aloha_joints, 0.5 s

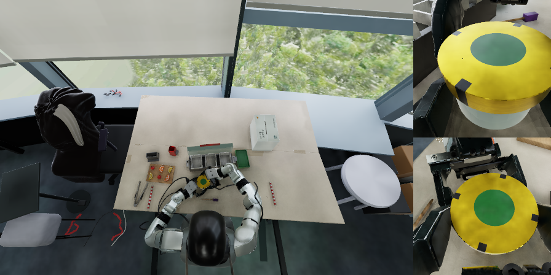R joints -64 -29 55 34 30 -4 73, 267 30 51, -33 78 -52, 93 38 -2, 73. L joints -6 39 -24 -12 -25 6 -23, 264 35 22, 57 -78 -25, -81 -59 1, 68. Camera 62 0 1050, 43 2 -90, 3 -100 -1
[-0.099, 0.679, -0.420, -0.211, -0.440, 0.101, -0.396, 0.83, -1.115, -0.506, 0.954, 0.589, 0.518, -0.077, 1.269, 0.89]

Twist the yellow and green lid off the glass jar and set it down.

[-0.100, 0.679, -0.419, -0.213, -0.441, 0.104, -0.388, 0.69, -1.143, -0.554, 0.939, 0.489, 0.554, 0.005, 1.267, 0.76]
